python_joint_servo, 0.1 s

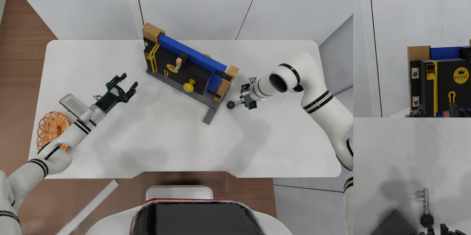R joints 48 88 -117 -72 55 82 111, 412 -238 113, 17 -1 -99, -95 -26 -16, 14. L joints -23 -92 154 43 139 -55 160, 462 172 168, 77 -63 -12, -63 -78 2, 46. Camera 147 19 872, 25 -1 -97, -2 -100 1
right.servo_j([0.832, 1.541, -2.041, -1.261, 0.952, 1.429, 1.937])
right.gripper.move(0.014)
left.servo_j([-0.398, -1.614, 2.683, 0.758, 2.430, -0.966, 2.798])
left.gripper.move(0.046)

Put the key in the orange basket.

right.servo_j([0.834, 1.544, -2.040, -1.261, 0.954, 1.428, 1.937])
